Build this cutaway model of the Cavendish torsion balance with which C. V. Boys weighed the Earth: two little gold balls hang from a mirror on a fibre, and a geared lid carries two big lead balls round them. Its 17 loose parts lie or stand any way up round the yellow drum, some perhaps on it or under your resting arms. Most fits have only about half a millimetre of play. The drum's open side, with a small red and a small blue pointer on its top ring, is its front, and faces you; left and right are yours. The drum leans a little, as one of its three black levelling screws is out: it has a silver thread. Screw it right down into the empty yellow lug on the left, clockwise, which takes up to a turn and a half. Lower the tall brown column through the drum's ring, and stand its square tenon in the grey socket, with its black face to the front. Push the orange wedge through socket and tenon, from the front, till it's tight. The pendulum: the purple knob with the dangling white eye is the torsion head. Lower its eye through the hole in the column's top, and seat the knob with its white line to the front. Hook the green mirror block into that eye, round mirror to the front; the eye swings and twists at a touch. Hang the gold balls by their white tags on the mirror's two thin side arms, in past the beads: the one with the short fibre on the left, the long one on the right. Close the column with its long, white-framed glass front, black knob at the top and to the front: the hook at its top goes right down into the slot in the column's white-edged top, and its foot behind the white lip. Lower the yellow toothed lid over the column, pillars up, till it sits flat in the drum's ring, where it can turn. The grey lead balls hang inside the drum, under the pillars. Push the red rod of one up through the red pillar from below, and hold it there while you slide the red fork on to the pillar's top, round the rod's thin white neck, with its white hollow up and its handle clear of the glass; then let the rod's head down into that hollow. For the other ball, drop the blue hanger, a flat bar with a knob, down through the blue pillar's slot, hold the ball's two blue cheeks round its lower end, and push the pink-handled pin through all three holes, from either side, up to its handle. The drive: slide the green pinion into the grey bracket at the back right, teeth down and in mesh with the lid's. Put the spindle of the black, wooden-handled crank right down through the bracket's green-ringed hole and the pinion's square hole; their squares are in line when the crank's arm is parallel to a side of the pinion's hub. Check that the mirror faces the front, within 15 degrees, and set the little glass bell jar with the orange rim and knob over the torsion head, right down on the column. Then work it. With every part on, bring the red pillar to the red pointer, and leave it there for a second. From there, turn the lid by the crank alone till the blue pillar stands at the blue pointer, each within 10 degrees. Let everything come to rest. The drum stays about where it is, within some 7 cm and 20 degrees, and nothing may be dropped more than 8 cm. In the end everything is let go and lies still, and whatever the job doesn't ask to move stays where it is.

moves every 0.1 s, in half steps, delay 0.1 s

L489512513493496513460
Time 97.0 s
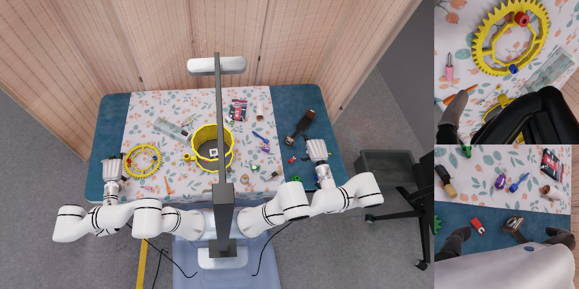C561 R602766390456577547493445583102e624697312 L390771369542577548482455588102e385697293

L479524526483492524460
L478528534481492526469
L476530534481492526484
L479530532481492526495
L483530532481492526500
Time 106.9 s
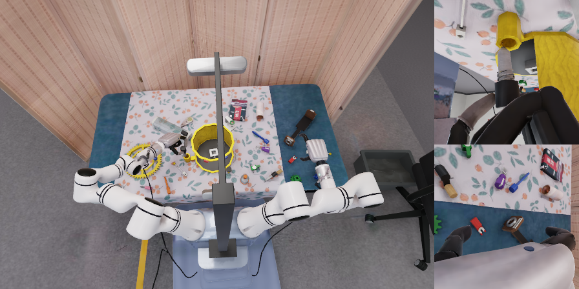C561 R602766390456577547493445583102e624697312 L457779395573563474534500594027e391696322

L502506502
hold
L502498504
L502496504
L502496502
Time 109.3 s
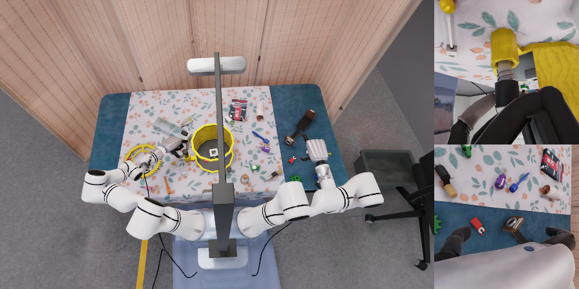C561 R602766390456577547493445583102e624697312 L458788395574562475538492592027e394705324

L502512500
L502506500
hold
hold
hold
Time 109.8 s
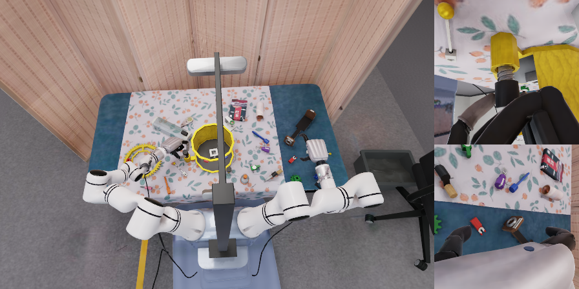C561 R602766390456577547493445583102e624697312 L458789395574562475538492592027e394706325

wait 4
L500502500498500500520
L500502500498500500520
L500502500500502502509
hold
hold
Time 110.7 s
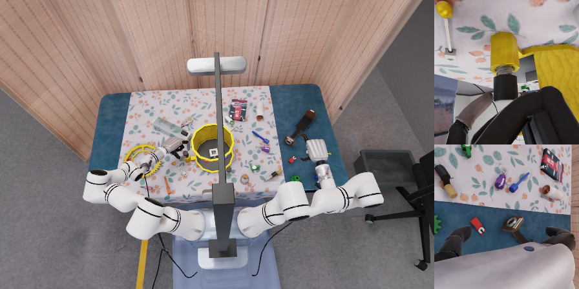C561 R602766390456577547493445583102e624697312 L459789395574562474538492592035e394706325

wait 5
L498506502496492502500
L496512504494484503500
L496516502490480501500
L498514500488482499500
L498508502492478497500
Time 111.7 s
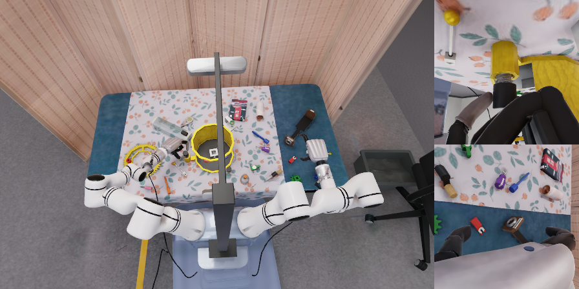C561 R602766390456577547493445583102e624697312 L457792396574564479529497596035e393709321

L502502496494480495500
L507500493491472489500e499496506
L504498498497464494500e505480533
L500498502496458496500
L498500502496460498500
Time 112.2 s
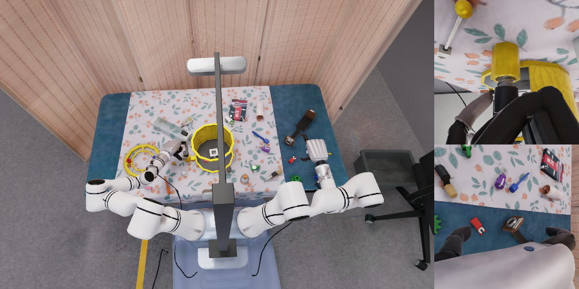C561 R602766390456577547493445583102e624697312 L457792396577563497504499600035e394714319

L500500500498462496500
L500502498498462498500
L500502498498462498500
L502500500498462498500
L500500500498462498500
